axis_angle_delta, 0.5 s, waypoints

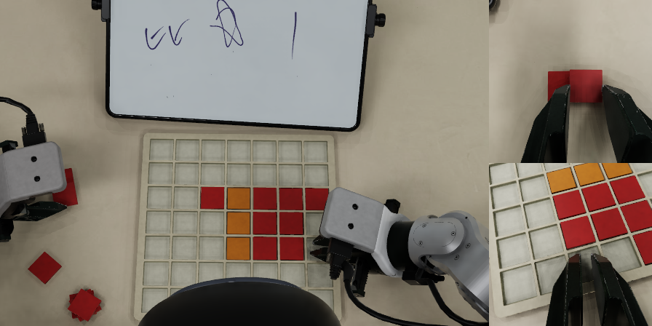R 253 -101 14, 22 68 -70, 95 -30 1, 8. L 325 186 15, 23 -54 -81, -97 -18 -16, 24. Camera -4 7 864, 39 -3 -92, -4 -100 2

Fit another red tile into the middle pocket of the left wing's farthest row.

right position: -0.3 -0.1 -0.3; rotation: -0.48 0.88 -0.02 1.5; gripper: 0.8
left position: -0.2 -4.6 2.1; rotation: 0.45 0.77 -0.45 8.1; gripper: 1.3
